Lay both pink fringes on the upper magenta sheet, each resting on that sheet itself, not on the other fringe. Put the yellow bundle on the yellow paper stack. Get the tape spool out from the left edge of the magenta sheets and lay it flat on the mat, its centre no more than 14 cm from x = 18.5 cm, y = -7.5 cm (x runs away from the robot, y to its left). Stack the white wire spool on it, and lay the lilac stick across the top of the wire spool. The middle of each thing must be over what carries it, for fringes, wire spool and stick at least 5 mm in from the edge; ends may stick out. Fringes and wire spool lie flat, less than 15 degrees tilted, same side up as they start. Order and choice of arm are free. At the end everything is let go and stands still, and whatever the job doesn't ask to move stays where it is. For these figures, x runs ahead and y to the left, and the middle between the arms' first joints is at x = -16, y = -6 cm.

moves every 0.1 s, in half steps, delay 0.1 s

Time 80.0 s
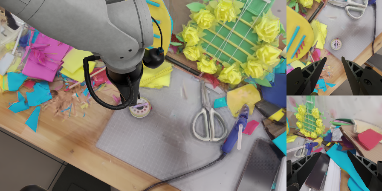C569 R590665277515560578598498482082e527649170 L490675320500600500524500403049e435552313

hold
hold
hold
hold
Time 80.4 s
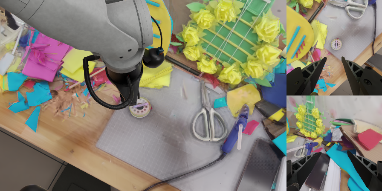C569 R590665277515560578598498482082e527649170 L490675320500600500524500403049e435552313

hold
hold
hold
hold
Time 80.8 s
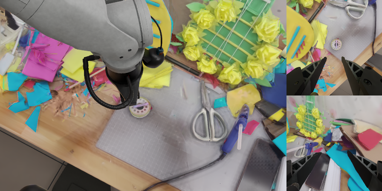C569 R590665277515560578598498482082e527649170 L490675320500600500524500403049e435552313

hold
hold
hold
hold
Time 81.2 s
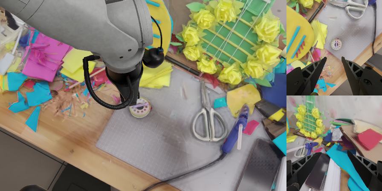C569 R590665277515560578598498482082e527649170 L490675320500600500524500403049e435552313

done
